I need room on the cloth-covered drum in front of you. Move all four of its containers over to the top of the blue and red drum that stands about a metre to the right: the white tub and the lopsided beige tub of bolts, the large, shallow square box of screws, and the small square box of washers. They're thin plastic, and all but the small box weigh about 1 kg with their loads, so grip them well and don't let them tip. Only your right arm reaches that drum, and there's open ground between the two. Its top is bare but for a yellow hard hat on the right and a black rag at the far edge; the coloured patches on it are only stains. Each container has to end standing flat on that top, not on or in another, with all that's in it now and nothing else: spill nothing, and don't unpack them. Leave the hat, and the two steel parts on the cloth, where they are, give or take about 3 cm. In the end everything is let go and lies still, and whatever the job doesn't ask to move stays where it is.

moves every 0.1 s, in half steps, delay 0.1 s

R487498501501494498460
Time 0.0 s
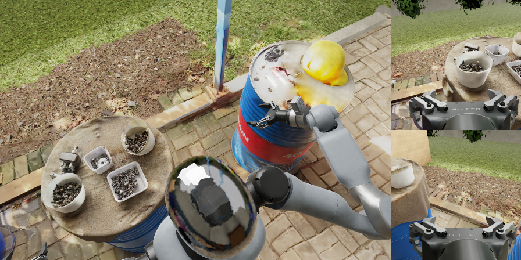C559 R561735413433558546557501582102e636697293 L365733285480559578597501524102e451702171

R472498503501488498460
R442496502502474496460e520460562
R422496502502466495469e523450590
R395496503503452493480
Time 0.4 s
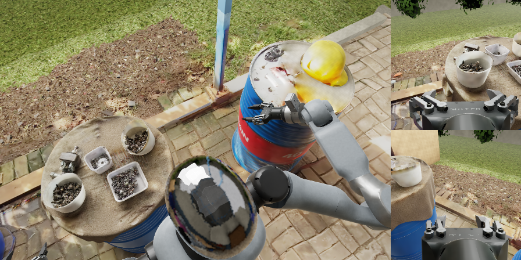C559 R553734414429559538546499589057e638694303 L365733285480559578597501524102e451702171

R378494504504442491490
R370494505506438492500
R369496502506436492500
R377500501507438490500
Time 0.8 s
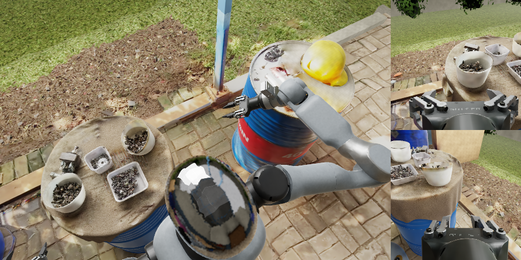C559 R528733414422562509506494600042e637687334 L365733285480559578597501524102e451702171

R377500499509438491500
R382502499508436493500
R384504498508436493500
R389508498508438493500
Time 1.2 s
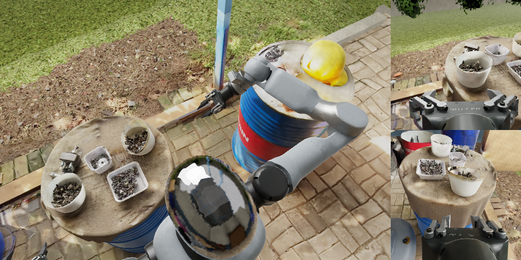C559 R503733413429567478460489591042e622682368 L365733285480559578597501524102e451702171

R391510492509438495500
R394512491509440495500
R397514490510440493500
R405516487509442495500
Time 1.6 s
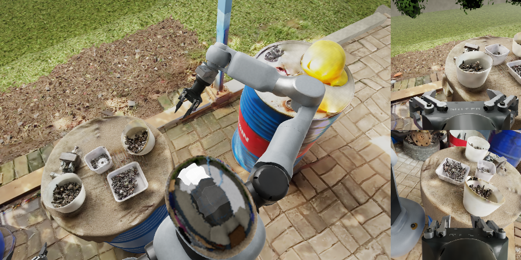C559 R481735410448572454423485563042e594677392 L365733285480559578597501524102e451702171

R412516486511446496500e340466548
R423518487508456497500e356448527
R433518487508464497500
R439530485506476496500
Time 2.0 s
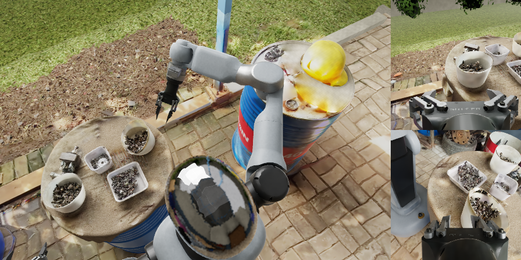C559 R463738405469575442406483529042e563672402 L365733285480559578597501524102e451702171

R436534477503486497500e412482500
R453530479501494498500e440484497
R470522489
R484508497
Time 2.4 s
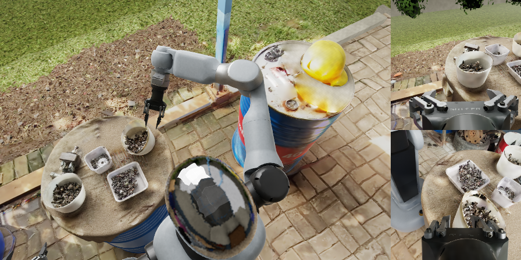C559 R453744401476577441403485520042e548668402 L365733285480559578597501524102e451702171

R492502499
hold
hold
R496510494
R493518486502498501500
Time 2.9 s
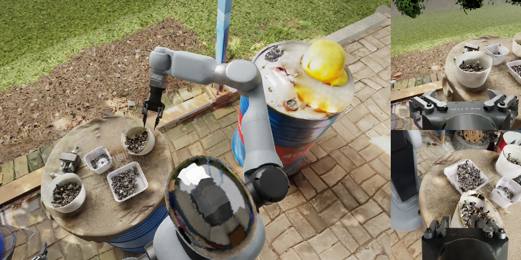C559 R451745401475577442403484520042e546668402 L365733285480559578597501524102e451702171

R493536468
R489546457
R489552451e487498499
R488552455e483498499
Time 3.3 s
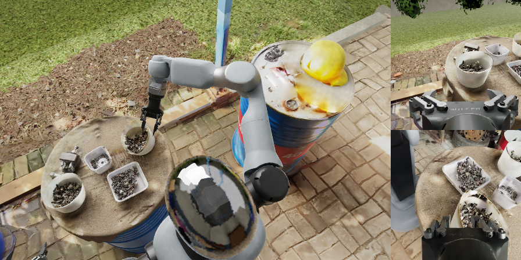C559 R449752395475578442403484520042e546669402 L365733285480559578597501524102e451702171

R491544463
R492534470
R494528475
R494522480
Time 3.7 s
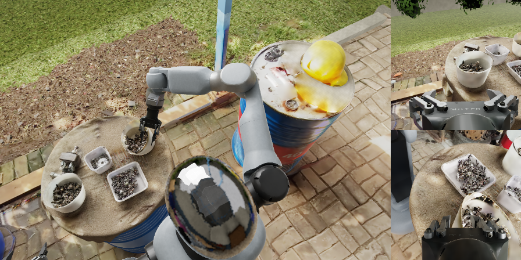C559 R446761389475578442403484519042e543669402 L365733285480559578597501524102e451702171

R497512488
R501504494
hold
hold
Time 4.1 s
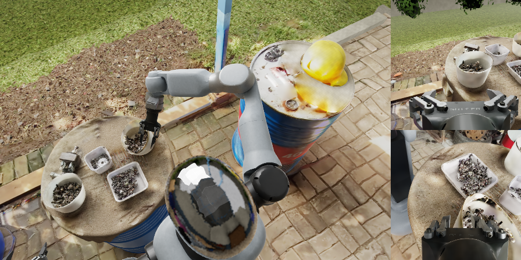C559 R446763387476578442403484519042e543670402 L365733285480559578597501524102e451702171

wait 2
R500500500500500500460
R500500500500500500460
R500500500500500500470
R500500500500500500489
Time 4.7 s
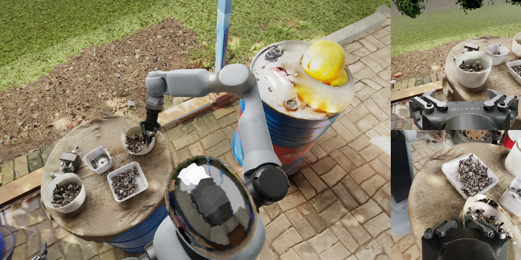C559 R446763386476578442403484519010e543670402 L365733285480559578597501524102e451702171

R499500502500500500491
R499500502500500500491
R499498502500500500491
R499488502
R499480502
R500462500
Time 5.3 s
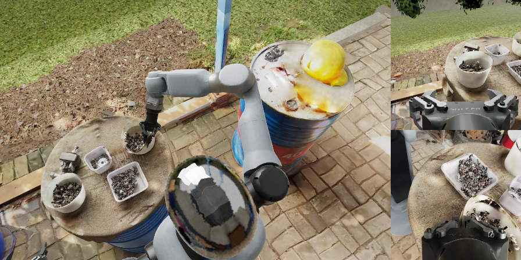C559 R446763387476578442403485519009e543670402 L365733285480559578597501524102e451702171

R496444500
R490442498
R488450497
R491468496
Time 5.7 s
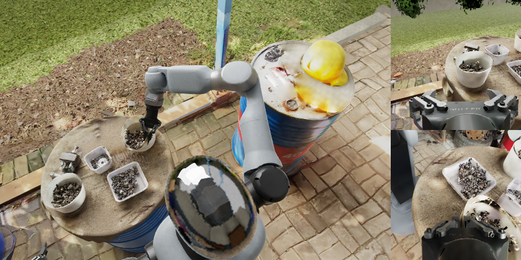C559 R447756387477578442403486519009e544667402 L365733285480559578597501524102e451702171

R491478496e497484497
R491484496e497486497
R490486498
R488484497
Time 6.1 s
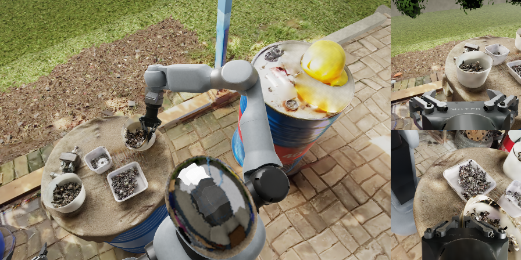C559 R448755387478578442403486519009e544665401 L365733285480559578597501524102e451702171

R486484496
R488486497
R495492498
R498496499
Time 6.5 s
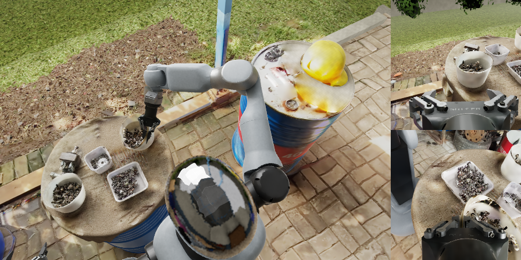C559 R446753387476578442403485519009e544665401 L365733285480559578597501524102e451702171

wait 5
R510490507497500503491
R520480514493500506491
R549472533490506507491
R568470548490512507491
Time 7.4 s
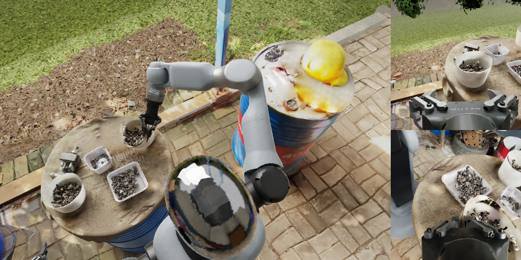C559 R448750388473575439404482520009e549665401 L365733285480559578597501524102e451702171

R595476567493528506491
R610484576494540504491
R622496580497548501491
R623500578499550497491
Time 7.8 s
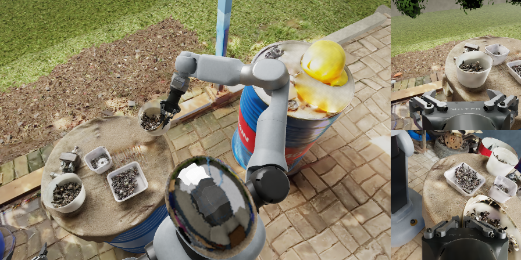C559 R467745403457571444412479542009e572665399 L365733285480559578597501524102e451702171

R622498571498550499491
R622498571500550500491
R627500569500550500491
R626498566500550500491
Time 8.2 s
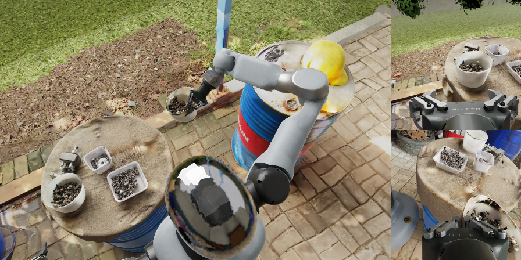C559 R492745419440571463433479571009e601668387 L365733285480559578597501524102e451702171

R624498565500552500491
R625498563499552502491
R627498560499550502491
R627500558500550500491
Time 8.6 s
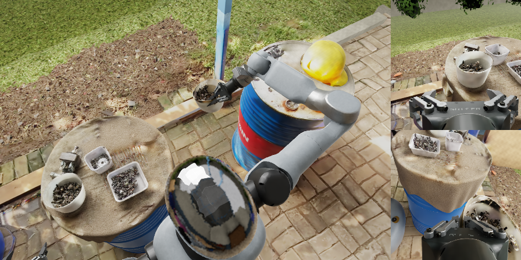C559 R518744433431571488464480591009e621678370 L365733285480559578597501524102e451702171

R626496555499550502491
R625492553501550503491
R629494550500548500491
R630496548500548500491
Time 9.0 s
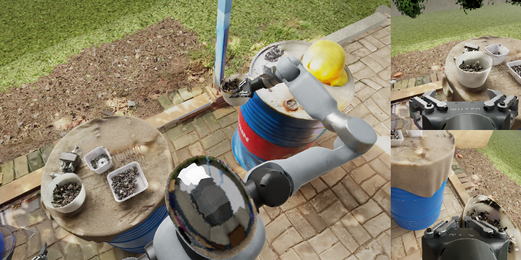C559 R545744445431571515500479598009e632691352 L365733285480559578597501524102e451702171

R631496546499548502491
R636496549500550500491
R638496549503550499491
R636498544502548501491
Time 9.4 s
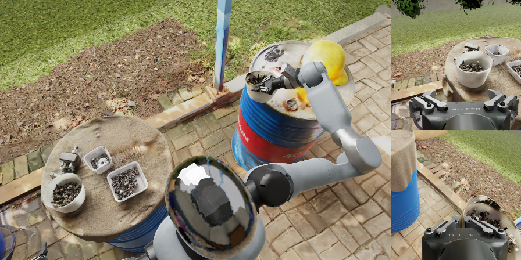C559 R572743456440571538534480592009e635699340 L365733285480559578597501524102e451702171

R638502539500548500491
R640502539499548497491
R641500538499546497491
R640500535501546498491
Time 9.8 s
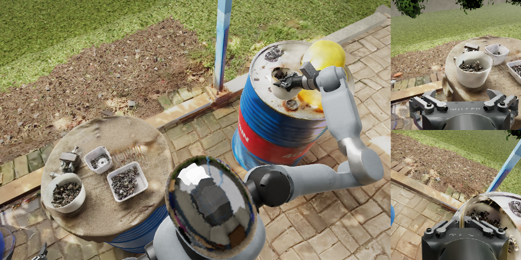C559 R600743464457571556564480574009e636703333 L365733285480559578597501524102e451702171

R644502532501546498491
R643502530498546499491e503486497
R639498528500544500491e505480504
R637500527499542497491
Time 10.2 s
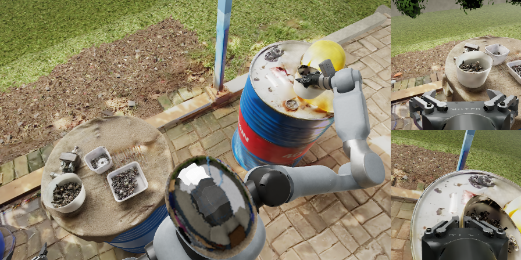C559 R630743471477570568585480549009e636703332 L365733285480559578597501524102e451702171

R620502521499536497491
R598498520499528497491
R563498516499518497491
R543500513499514497491e504476511
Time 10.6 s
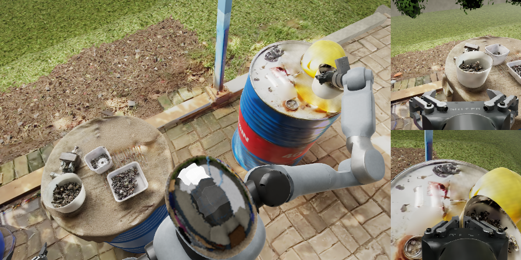C559 R653743475495570571594480527009e636702334 L365733285480559578597501524102e451702171

R517502506e505478504
R505502502
hold
hold
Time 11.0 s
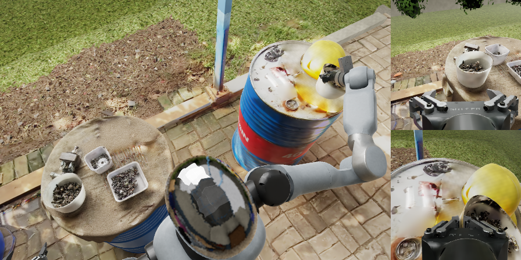C559 R657743475498571571596481522009e636699335 L365733285480559578597501524102e451702171

hold
hold
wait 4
R500512500
R503524499
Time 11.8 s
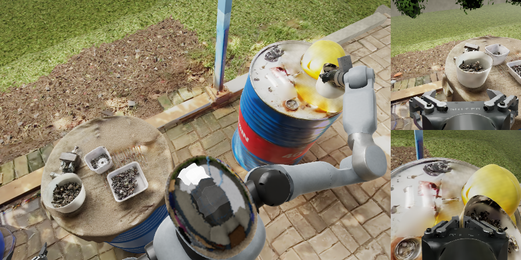C559 R657744476499571571595479522009e636699336 L365733285480559578597501524102e451702171

R506550496498498499491
R511570494e503490499
R512578492496502500491e502486501
R513574491495500498491
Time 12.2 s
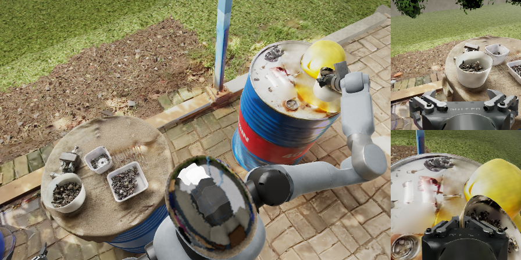C559 R657753476498571571595479524009e636699336 L365733285480559578597501524102e451702171

R509552495
R505536498
R502524501
R502520501
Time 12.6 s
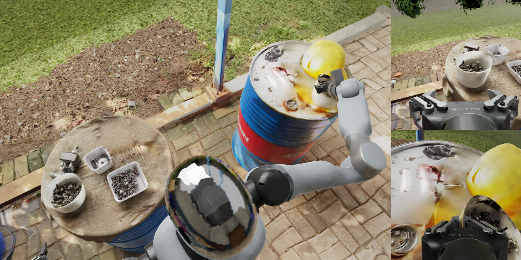C559 R658763475498572569594478525009e636698336 L365733285480559578597501524102e451702171

R503512499e501488503
R504504500e501488503
R503502499
R505500498
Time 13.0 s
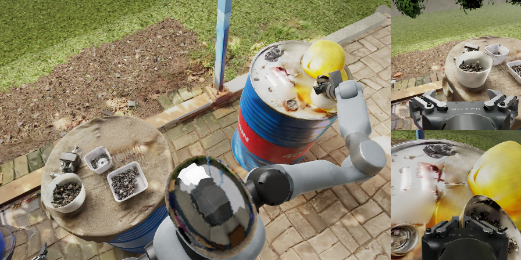C559 R658765476498572570594478525009e636697337 L365733285480559578597501524102e451702171

R505502498
R505502498
hold
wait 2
R500500500500502500531
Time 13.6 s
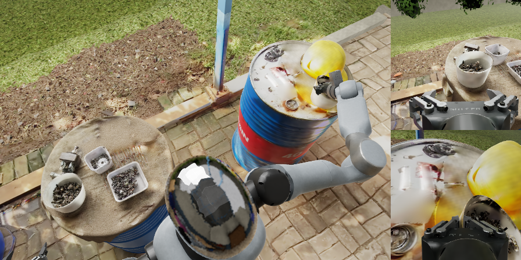C559 R658765475499572570595478524009e636697337 L365733285480559578597501524102e451702171

R498500499500502500531
R497504497497500501525
R501510492497500501508
R501510492
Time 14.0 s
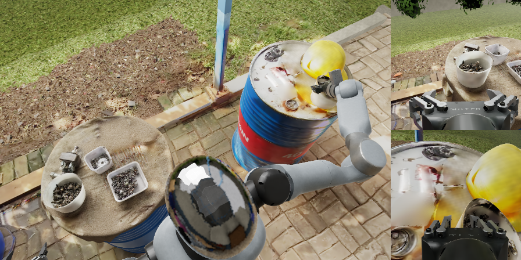C559 R658764477499571570595478524038e636697337 L365733285480559578597501524102e451702171

R501508494
R499504497
R499502497
hold
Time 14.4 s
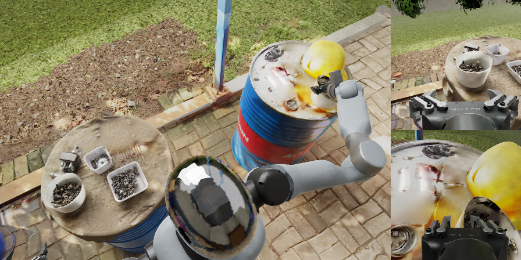C559 R658765476499571570595478524039e637697337 L365733285480559578597501524102e451702171

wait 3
R500490489
R501478478
R496456461
R492440446500498500500
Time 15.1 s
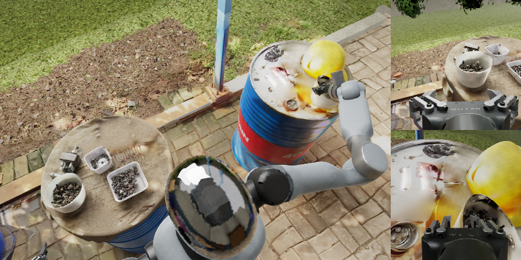C559 R659762472499572569595478524039e637697333 L365733285480559578597501524102e451702171

R470438445499492497500e514476436
R452444452501486494500e511464441
R417464460496474489500
R393478465494466489500
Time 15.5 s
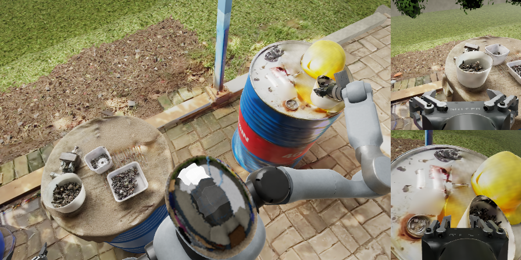C559 R652752461496573568592476531039e639693322 L365733285480559578597501524102e451702171

R367484473493458486500
R358486473492456483500e503456499
R352486472493452481500e502456510
R350490472493450481500
